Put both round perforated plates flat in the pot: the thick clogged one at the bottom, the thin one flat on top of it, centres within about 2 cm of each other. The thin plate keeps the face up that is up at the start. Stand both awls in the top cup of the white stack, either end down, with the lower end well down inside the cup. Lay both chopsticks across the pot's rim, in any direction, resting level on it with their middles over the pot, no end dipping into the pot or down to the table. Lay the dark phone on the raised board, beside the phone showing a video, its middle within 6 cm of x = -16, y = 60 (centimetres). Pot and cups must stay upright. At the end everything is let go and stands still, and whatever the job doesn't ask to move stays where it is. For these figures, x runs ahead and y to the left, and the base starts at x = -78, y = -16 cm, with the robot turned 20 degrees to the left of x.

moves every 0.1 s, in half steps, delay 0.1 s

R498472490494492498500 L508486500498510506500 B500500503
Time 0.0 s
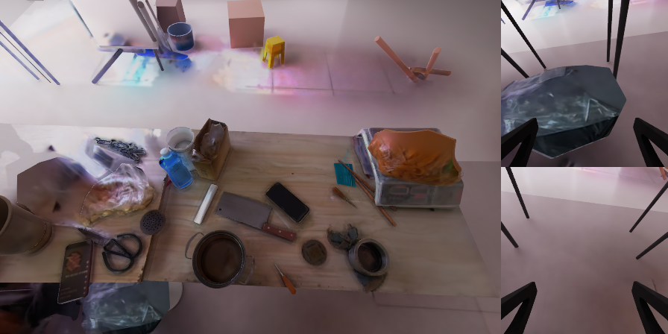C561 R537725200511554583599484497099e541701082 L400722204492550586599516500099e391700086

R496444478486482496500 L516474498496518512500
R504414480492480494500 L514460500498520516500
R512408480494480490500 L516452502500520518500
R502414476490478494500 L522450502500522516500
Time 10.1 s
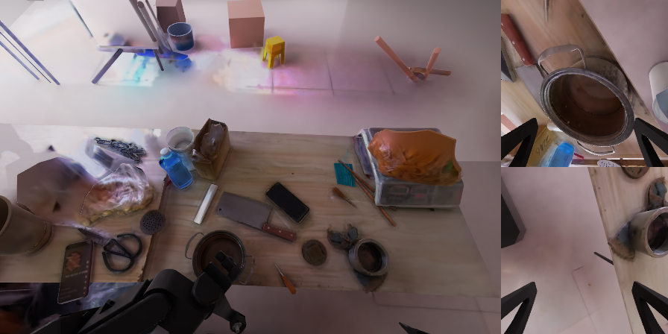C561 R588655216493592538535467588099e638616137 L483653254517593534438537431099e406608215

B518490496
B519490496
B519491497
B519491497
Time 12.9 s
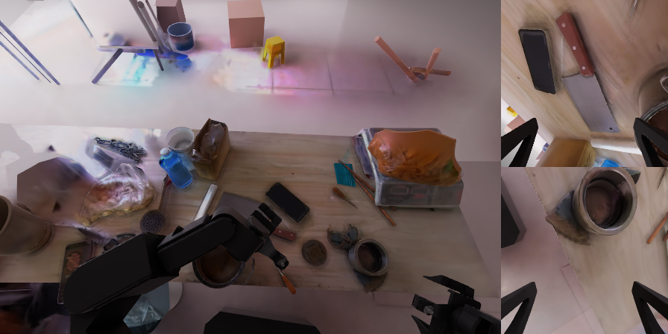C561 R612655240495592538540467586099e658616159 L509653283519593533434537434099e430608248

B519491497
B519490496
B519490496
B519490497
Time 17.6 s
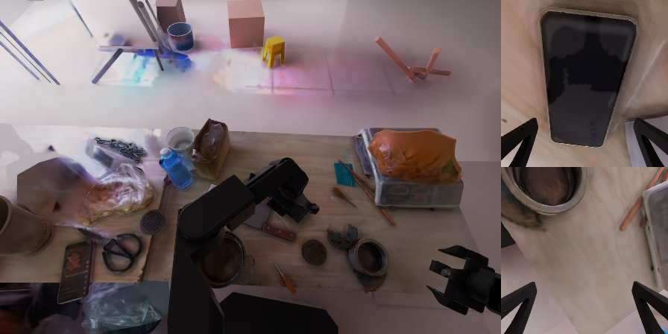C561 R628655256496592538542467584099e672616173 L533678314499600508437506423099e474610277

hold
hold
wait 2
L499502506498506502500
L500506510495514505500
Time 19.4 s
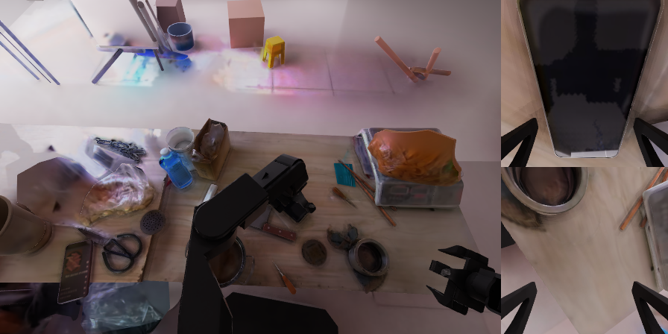C561 R628655256496592538542467584099e672616173 L533684317495600506430500429099e483609277

L505520491e514480500
L500500500500500500500 B500500500
L500500500500500500500
L507498495
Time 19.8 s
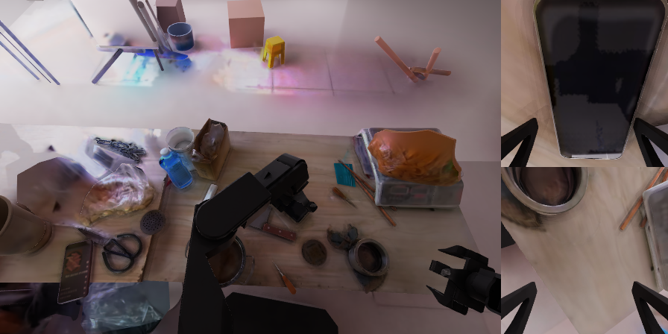C561 R628655256496592538542467584099e672616173 L535683318498600506430503428099e484607277

L499502494
L499504494
L497504496
L497504496
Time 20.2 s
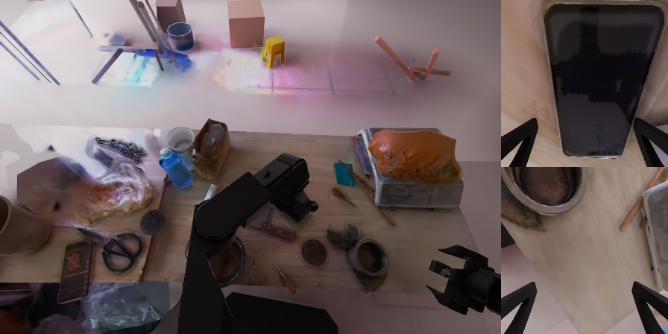C561 R628655256496592538542467584099e672616173 L535682318499600505430503428099e484607277

L497506492
L496506490498502502500
L496506487497504505500e508484499
L494508487497504505500e510478498
L492502489499506506500
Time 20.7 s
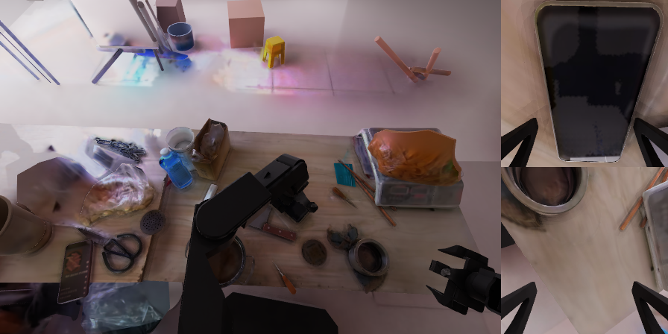C561 R628655256496592538542467584099e672616173 L534684317497600504431501428099e484606277

L502498488500506502500
L506504487
L504508489e514482498
L499510494e516480497
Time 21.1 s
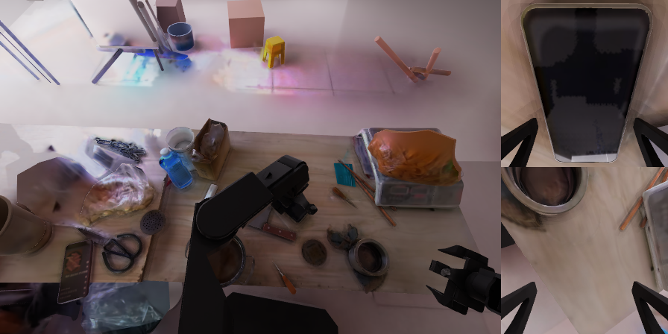C561 R628655256496592538542467584099e672616173 L534684316497600504430501429099e485604277

L495504497501504506500
L505506493
L507510491
L503512493
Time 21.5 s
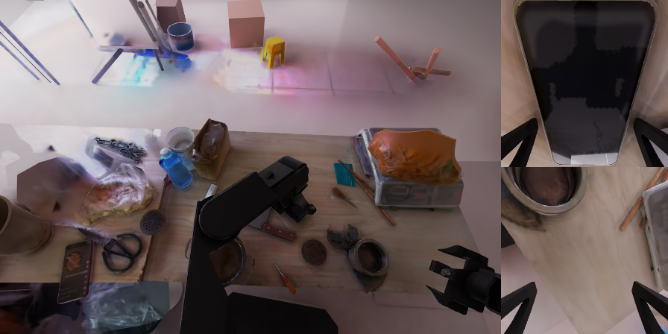C561 R628655256496592538542467584099e672616173 L534685316496600504429500429099e486602277

L503514493e516490497
L503514493e518488497
L500500500500500500500
L500500500500500500500
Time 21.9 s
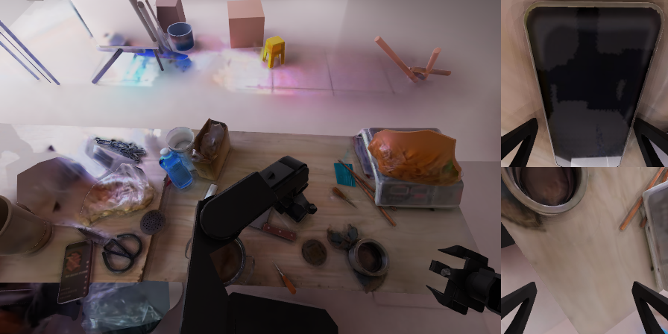C561 R628655256496592538542467584099e672616173 L534685316498600504430501429099e487601276

L510500496
L507502495
L503502495
L503502495e490514502
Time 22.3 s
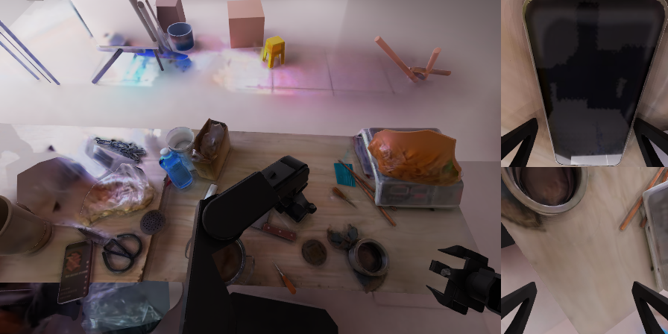C561 R628655256496592538542467584099e672616173 L534685317497600505430502429099e488600276

L503502495498500498462
L505506493497500496462e500500500
L495510497498500500475e504496499
L491506497501500504484
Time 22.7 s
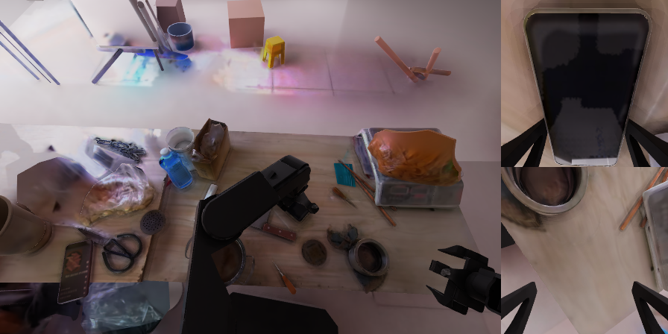C561 R628655256496592538542467584099e672616173 L536684316500600504430503429077e488600276

L493506497501500504484
L497506494498502502484
L490470491498500500490
L483430493498496502490
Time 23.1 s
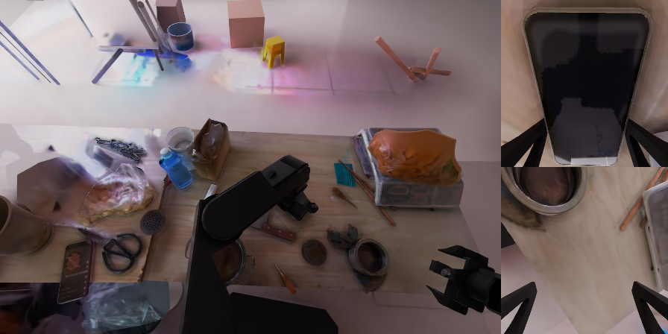C561 R628655256496592538542467584099e672616173 L535684316499600504430502428077e487598276

L460424491500490500490
L442426504508482501490
L423448491505480503490
L422460483503482504490
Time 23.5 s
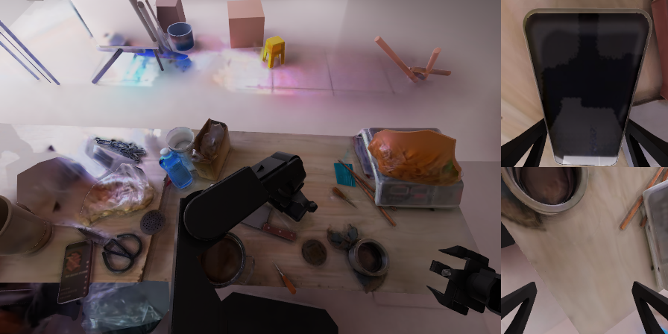C561 R628655256496592538542467584099e672616173 L529675313498600502437500422078e480591275

L432456479502484502490
L434450481502484502490e417470480
L434450483502482502490e413480478
L442456480501480494490
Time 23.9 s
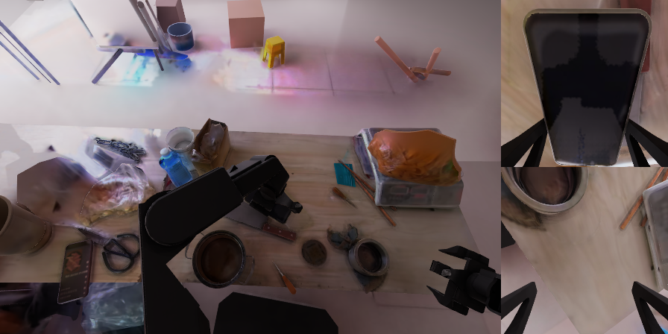C561 R628655256496592538542467584099e672616173 L514670308493600501448498415078e467584271

L441454478502482498490
L440446480504484499490
L436448483504482501490e417486465
L435456477502480500490e411502465
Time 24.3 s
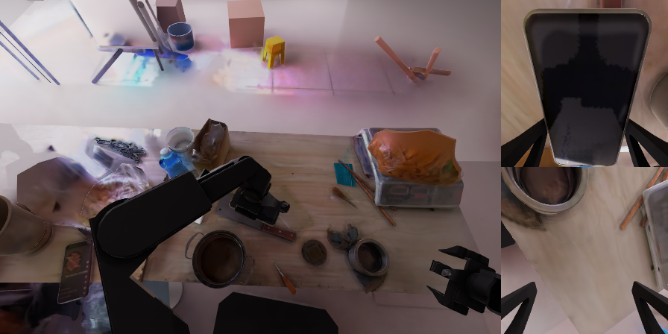C561 R628655256496592538542467584099e672616173 L501664304492600500459497409077e453581267

L443460477501480494490
L445462473499482496490
L442456480504482499490e431488455
L436458481504478497490e425496450
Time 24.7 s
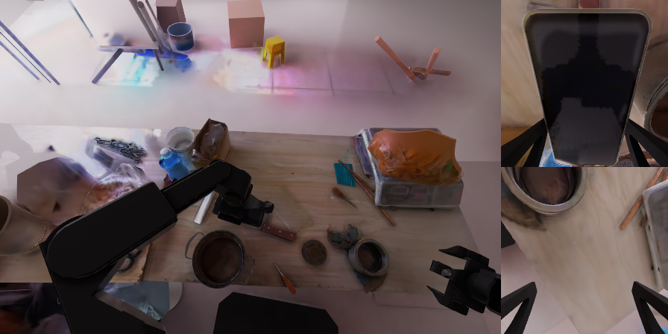C561 R628655256496592538542467584099e672616173 L489659299492600498472496404077e439581260

L437470476503476493490
L439468476505478495490
L439468474505478495490
L434476473505474495490
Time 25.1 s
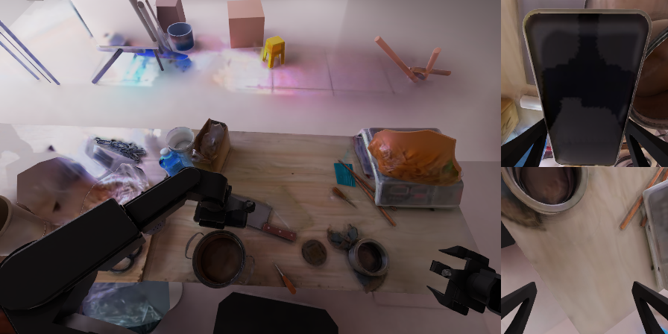C561 R628655256496592538542467584099e672616173 L476656295493600498488497401077e426582251

L439482474505476495490
L450480478503482495490e446514446
L463480484503486495490e458514456
L487482494505490493490
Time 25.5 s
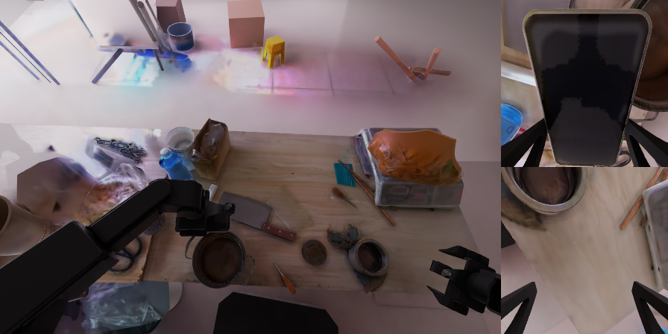C561 R628655256496592538542467584099e672616173 L463655290493600498503498400077e415584241

L489484494503492495490
L489484494503494495490
L485482494503492495490
L485480496505492495490
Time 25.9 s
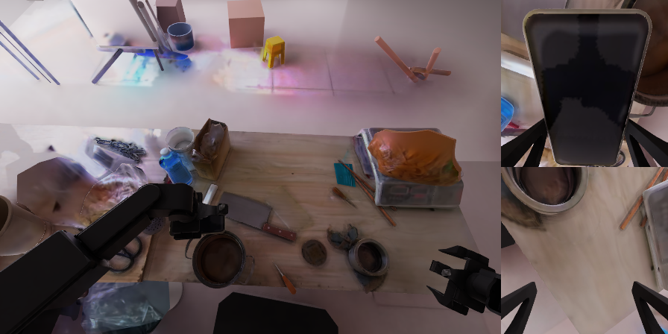C561 R628655256496592538542467584099e672616173 L459656288494600498509498400077e412586237

L489478498505494495490
L489482498506494497490
L490482500506494497490
L489482498504494497490
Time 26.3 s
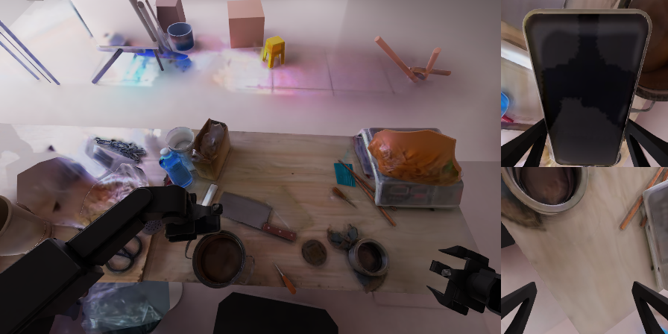C561 R628655256496592538542467584099e672616173 L457655287496600498513499401077e409587234

L492482499504496497490
L498482502504498497490
L503484504
L503482504
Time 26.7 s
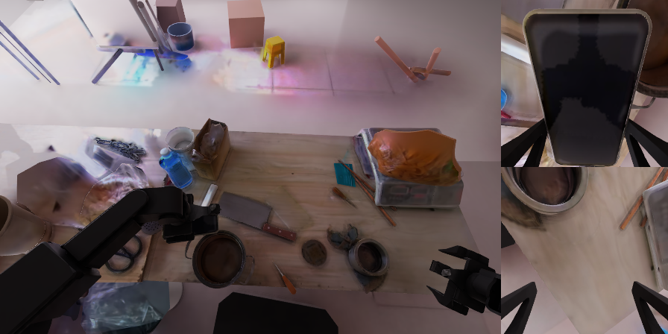C561 R628655256496592538542467584099e672616173 L455655286495600499515499401077e408587233

L503482504
L503482504
L502488502
L502494500
hold
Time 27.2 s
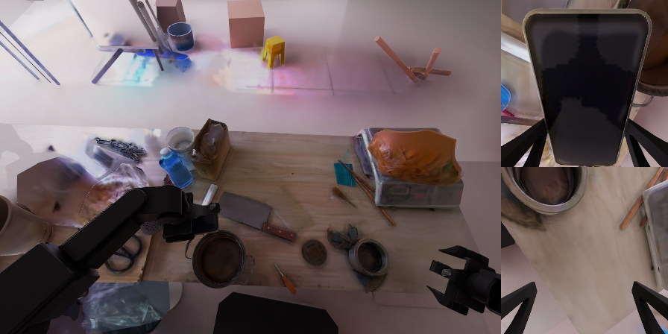C561 R628655256496592538542467584099e672616173 L455653287496600500515500401077e408586232

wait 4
B501503506
B502507512
B502510517
B503513520
B504514521
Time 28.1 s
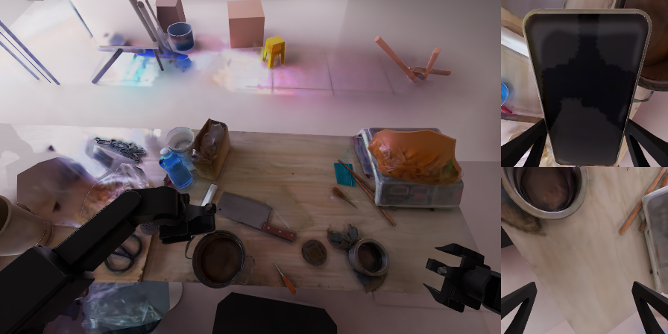C561 R625655258495592538541467585099e670616176 L452653286496600500516500401077e406586231

B504514521
B504514521
B504514520
B504514520
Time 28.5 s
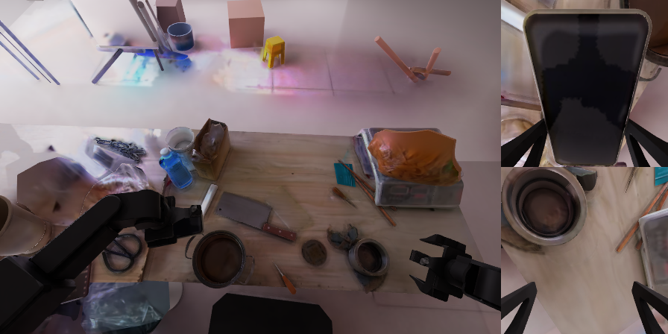C561 R617655263494592538537467587099e666616183 L443653284496600500520500402077e399586227

B504514520
B504514520
B504514520
B504514520
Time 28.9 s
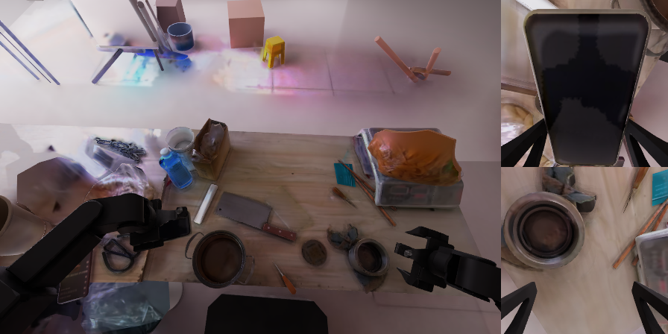C561 R609655268492592537534467588099e661616190 L435653281496600499524500403077e393586223

B504514520
B504514520
B505514520
B505515520
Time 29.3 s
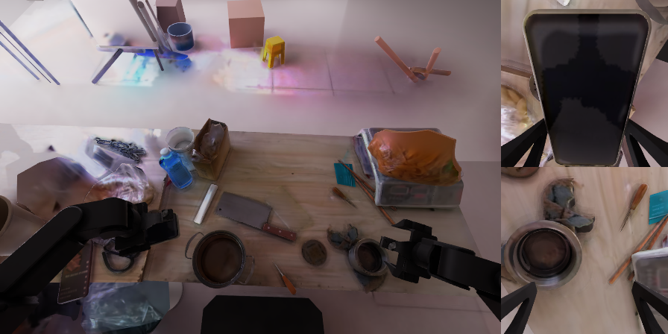C561 R601655273491592537530467589099e656616197 L426653279496600499528500404077e387586219

B505515520
B504515520
B504514520
B504514520
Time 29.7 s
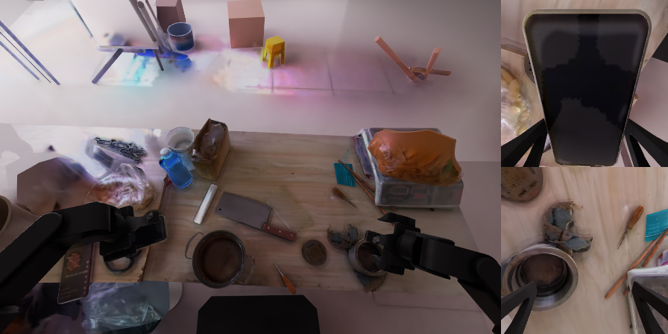C561 R593655277489592537527467591099e651616204 L418653276496600499532500405077e381586214

B504514520
B504514520
B504514520
B504514520
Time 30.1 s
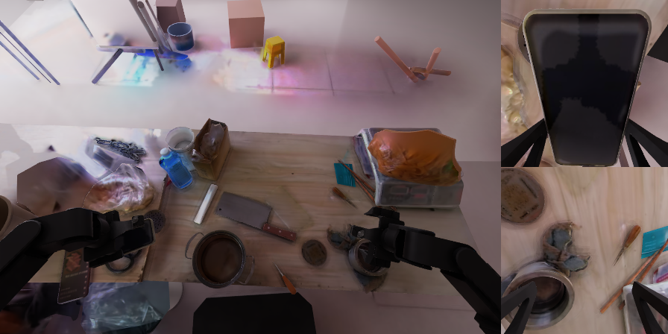C561 R585655281488592536523467592099e645616210 L409653273497600499536500407077e375586210

B504514520
B504514520
B505514520
B505514520
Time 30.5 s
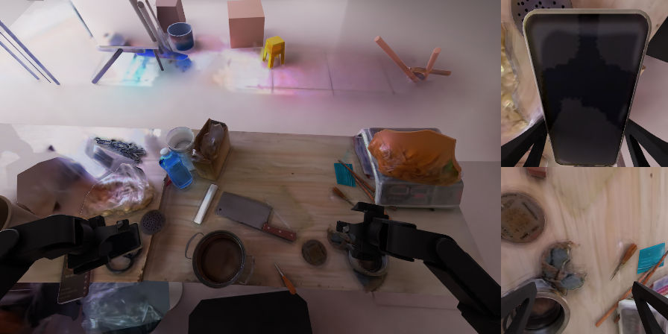C561 R576655284486592536519467592099e640616216 L401653270497600499540500408077e370586205

B505514520
B504514520
B504514520
B504513520
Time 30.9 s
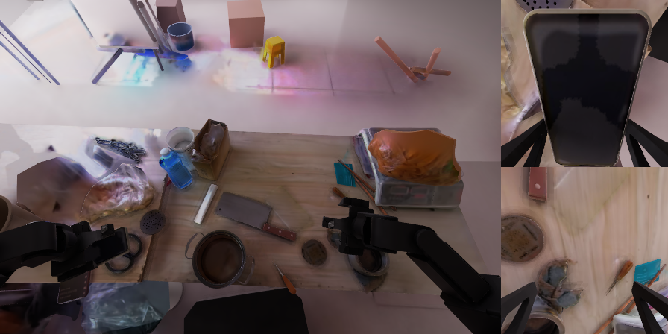C561 R567655288485592535515467593099e634616222 L393653266497600499543500410077e364586200

B504513520
B504513520
B504514520
B505514520
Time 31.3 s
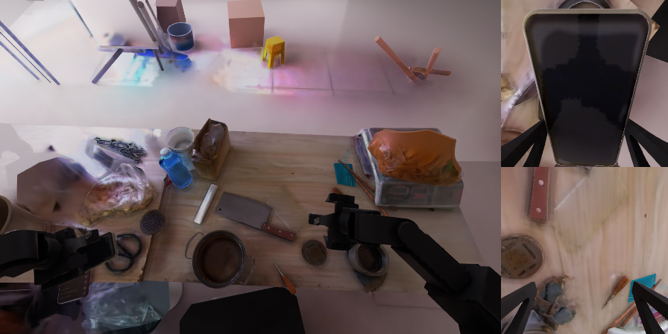C561 R559655291484592534512467594099e628616227 L386653262497600499547500412077e359586195

B505514520
B505514520
B504514520
B503510515
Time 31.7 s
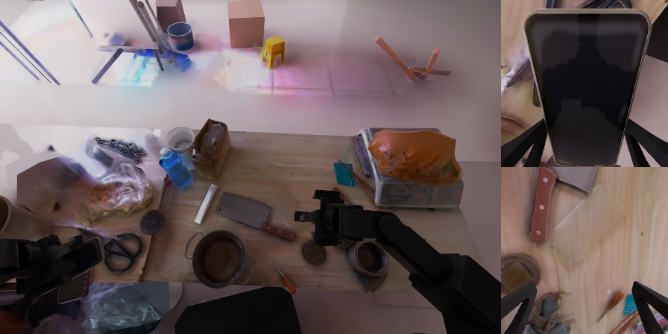C561 R550655293482592534508467594099e621616233 L378653257497600498550500414077e354586189

B503507509
hold
hold
hold
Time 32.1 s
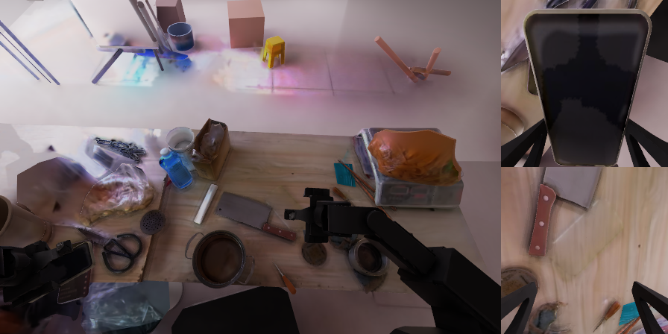C561 R544655295481592533506467594099e617616236 L374653254497600498553500415077e351587185

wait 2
R512514478489500495500 L479508487502484500490
R525530455480500489500 L457518473504470501490
R535540441474498488500 L442526459506464501490
R535544432472498487500 L442528457504464501490
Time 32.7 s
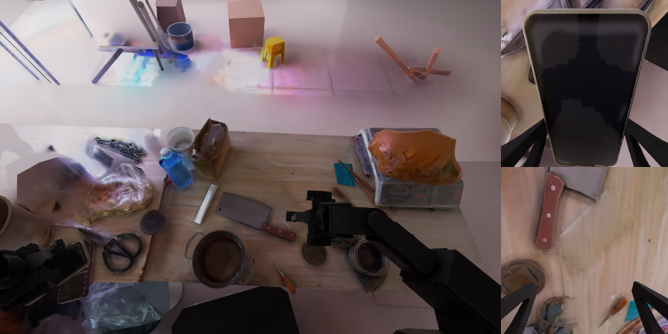C561 R548657291485595527505473596099e618615234 L368655252496600500564503423077e350589181

R533550432473498485500 L448524461504466501490
R530550429473496485500 L449522463504466501490e491538442
R525550432472496487500 L447524465502468500490e493536451
R522552433474498488500e502482490 L446528468500470498490
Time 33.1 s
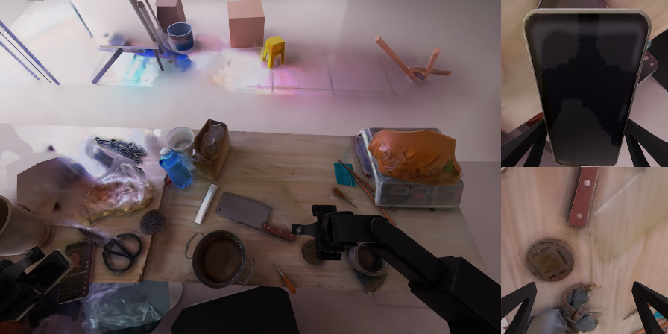C561 R554665280494599512503488599099e620612231 L357659245495600502581505442077e349594170

R507556446481498493500e500490502 L444522478499474498490
R494546466493496496500 L443516488497478497490
R489538479 L451518490497482495490
R489532477494496499500 L469514491497488497490
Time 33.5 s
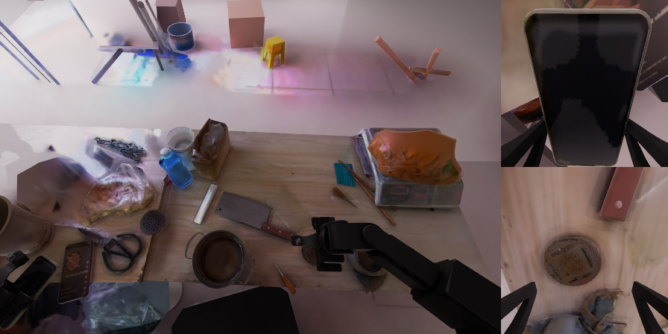C561 R556674273498600503503497600099e620610230 L348662242497600500589503454077e348597166

R493520480492496498500 L474514490497490497490
R493510488 L478514490497490497490
R490510489 L472516489495490497490
R492510490 L478516490495492497490
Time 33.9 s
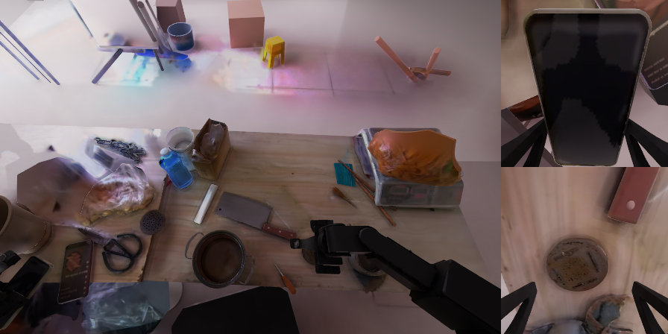C561 R556676272499600502503498600099e620611230 L344663242498600500591502459077e348598166

R492510490 L477514492495492497490
R494508490 L481514493497494497490
R496504493e497490505 L481514493496494499490
R497502497e497488505 L485512494496494499490
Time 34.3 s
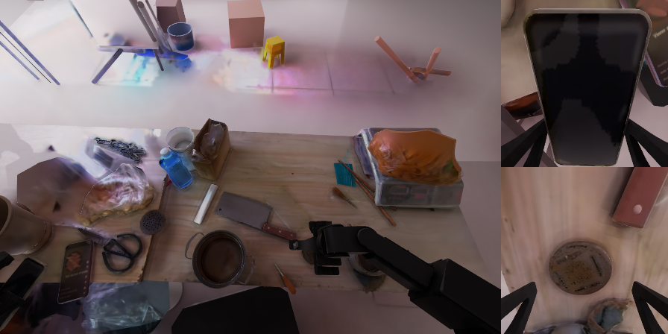C561 R555678270499600499502501600099e619611231 L340664241500600499593499463077e348598166

R500490508 L491510496
R500490508 L495508497
R501494504 L499508498
R501498502 L499508498
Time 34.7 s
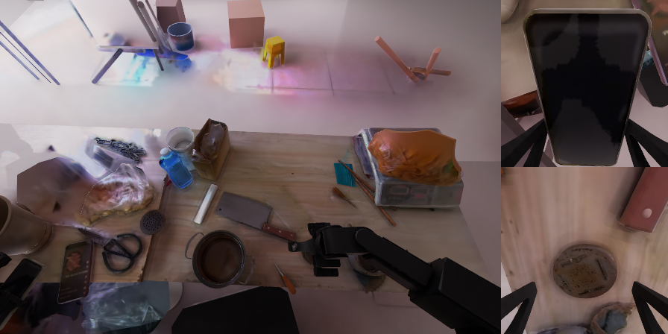C561 R555678269499600499501501600099e619610232 L339665240500600498594499465077e348598167

L499508498
L499508498
L498504500
hold
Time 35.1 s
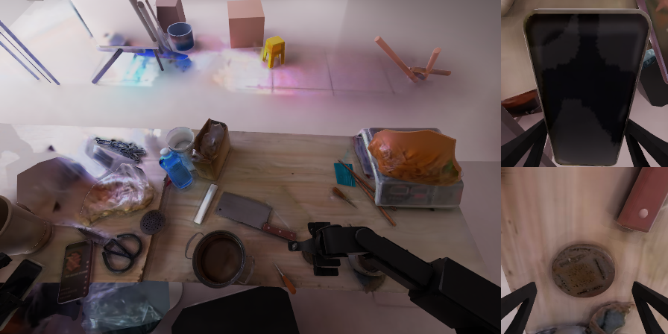C561 R555678270499600500501500600099e619610232 L339666240501600497594499466077e348598167

hold
hold
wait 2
R504504501
R506510499
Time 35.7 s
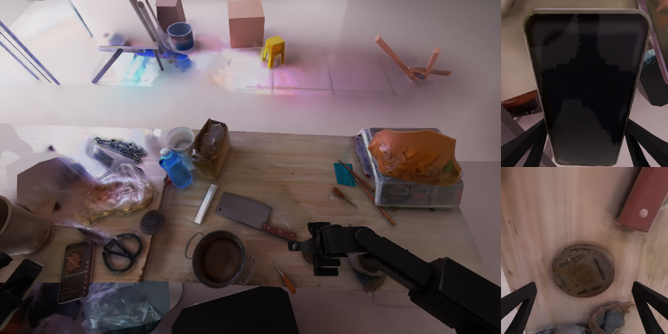C561 R555678270499600500501500600099e619610232 L339666240501600497594498466077e348598167

R509510498
R511514497
R511518497
R510516494
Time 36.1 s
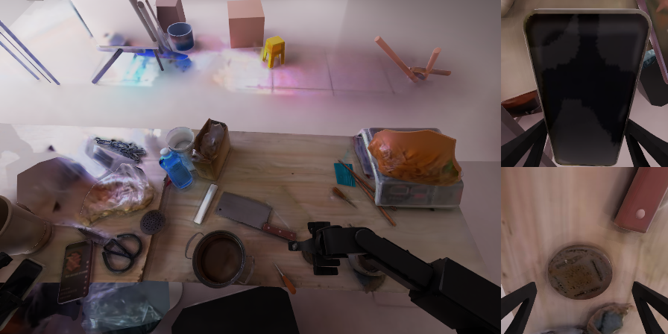C561 R555678271498600502500498600099e619610232 L339666240501600497594498466077e348598167

R510520492
R510524492
R510524492495504497500
R510524494495504497500
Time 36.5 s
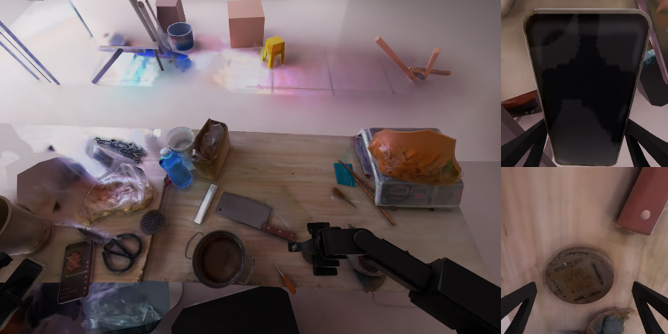C561 R555680271498600502500498600099e619610232 L339666240501600497594498466077e348598167

R508524494
R506524493
R507524496
R507522498
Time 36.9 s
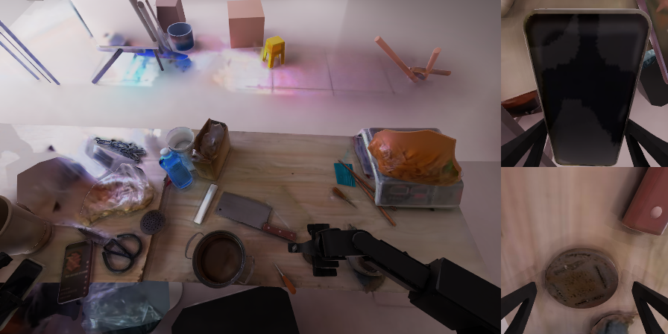C561 R555682270499600502500498600099e619610232 L339666240501600497594498466077e348598167

R505522495
R503522497
R503524495
R501524496
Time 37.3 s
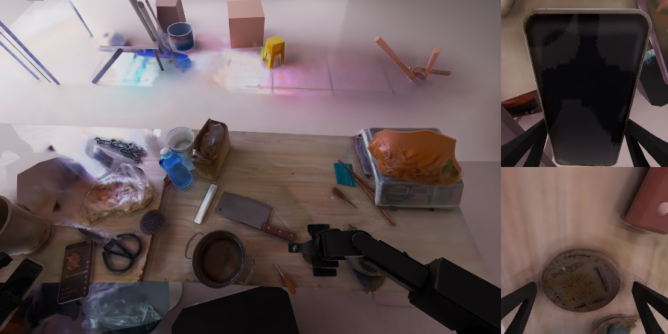C561 R556684270499600502501498600099e619610232 L339666240501600497594498466077e348598167

R501524496
R501524496
R500500500500500500500
hold
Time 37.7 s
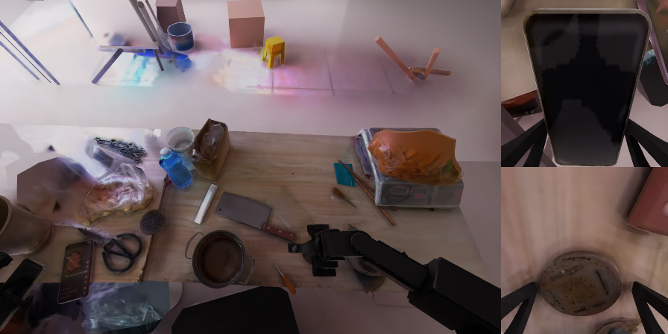C561 R556685270499600502501498600099e619611232 L339666240501600497594498466077e348598167

hold
hold
R500504500498500500461
R500504500498500500461
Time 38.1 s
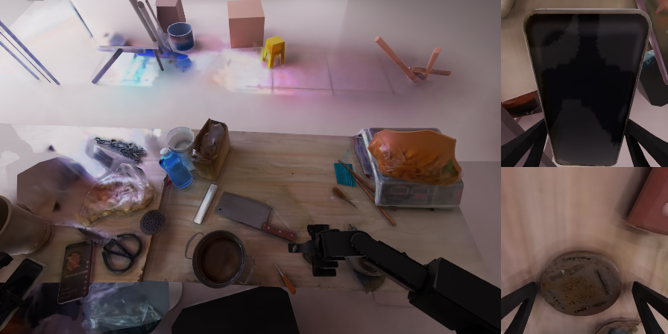C561 R556685270499600503501497600092e619611232 L339666240501600497594498465077e348598167

R500504500498502500475
R500504498498502500483
R499504498498500501483
R499504498498500501483
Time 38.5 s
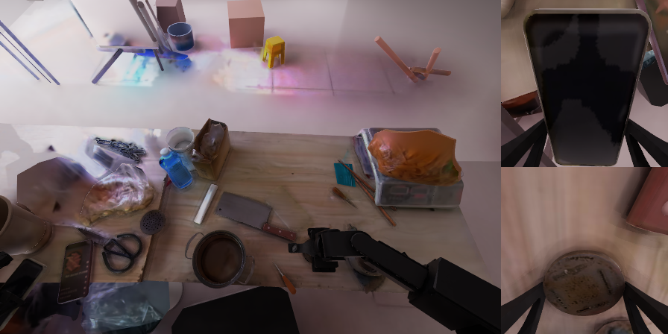C561 R556685270499600503501497600078e619610232 L339666240501600497594498465077e348598167

R501460504494498515490
R501416513491496529490
R508390537501504531490
R508384551506510528490
R482412533503512521490
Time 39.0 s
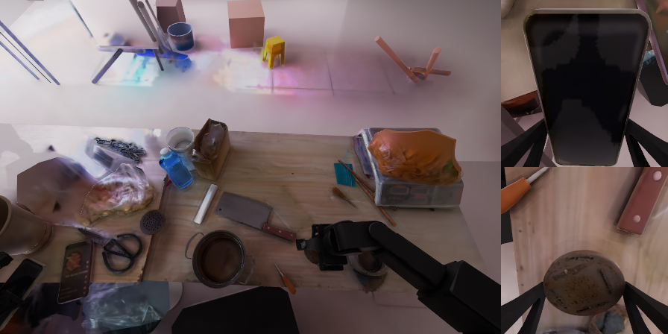C561 R554672270482598494497506600078e620608228 L339666240501600497594498465077e348598167

R459430525505514515490
R437452507502512507490
R418468499506512501490
R415478486503504503490
